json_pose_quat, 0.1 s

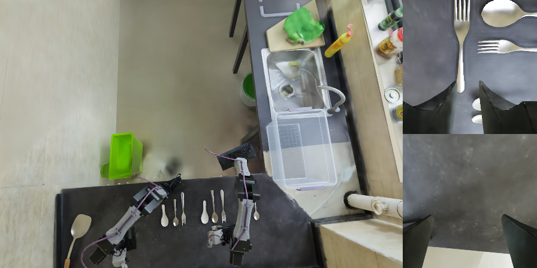R 125 -480 133, 28 -3 -96, -19 -98 -2, 86. L 333 12 87, -12 -27 -96, -96 29 4, 27. Camera -5 -1 1348, -16 7 -99, 41 91 0
{"right": {"position": [0.125, -0.480, 0.133], "rotation": [0.003, 0.985, -0.098, 0.142], "gripper": 0.086}, "left": {"position": [0.333, 0.012, 0.087], "rotation": [0.130, 0.592, -0.792, 0.072], "gripper": 0.027}}

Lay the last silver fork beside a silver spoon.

{"right": {"rotation": [0.004, 0.985, -0.098, 0.142], "gripper": 0.087}, "left": {"position": [0.346, 0.015, 0.095], "rotation": [0.141, 0.567, -0.807, 0.088], "gripper": 0.026}}
